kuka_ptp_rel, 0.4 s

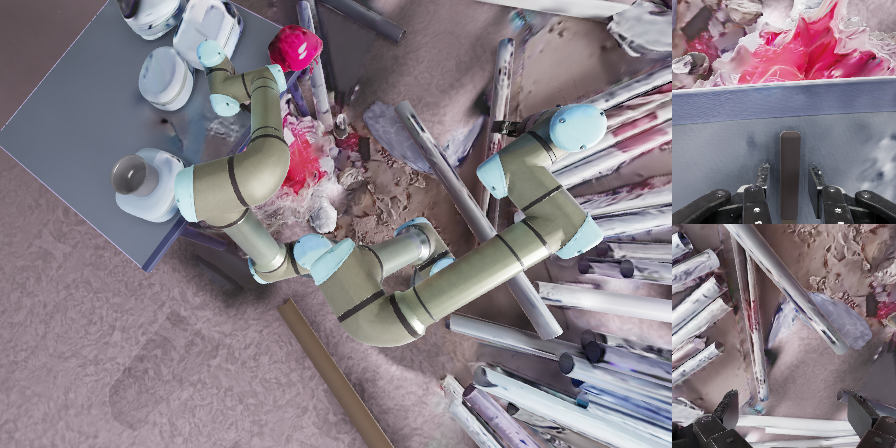R joints 44 -127 109 -95 -71 -40, 371 -282 888, 48 -3 -88, 4 100 -2, 88. L joints 115 -74 97 -122 -88 -37, 497 599 633, 11 10 -99, -88 46 -5, 34. Camera -109 6 1667, 20 15 -97, 20 -97 -11

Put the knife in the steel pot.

L: PTP_REL {A1 -0.05, A2 0.03, A3 0.54, A4 -0.84, A5 0.11, A6 0.00}
L: GRIP(0.0)
